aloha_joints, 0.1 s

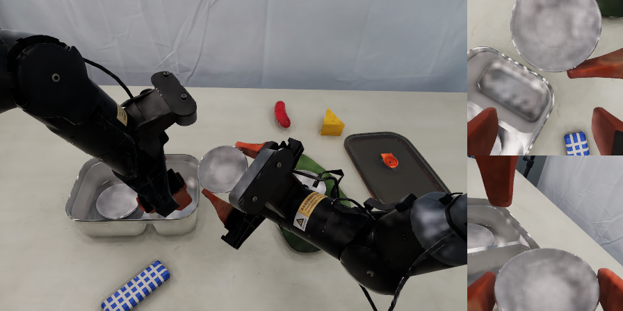R joints 42 103 -27 -6 -59 -21, 302 -2 144, 67 71 -22, 72 -56 42, 78. L joints -36 85 -58 -11 43 31, 273 77 159, 29 -32 -90, -84 -53 -8, 74. Camera -7 -6 485, 71 -1 -70, 1 -100 2
[-0.623, 1.489, -1.011, -0.185, 0.754, 0.536, 0.75, 0.730, 1.801, -0.474, -0.109, -1.037, -0.366, 0.78]

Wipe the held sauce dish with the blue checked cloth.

[-0.659, 1.362, -0.759, -0.120, 0.743, 0.343, 0.56, 0.694, 1.806, -0.487, -0.168, -1.040, -0.599, 0.65]
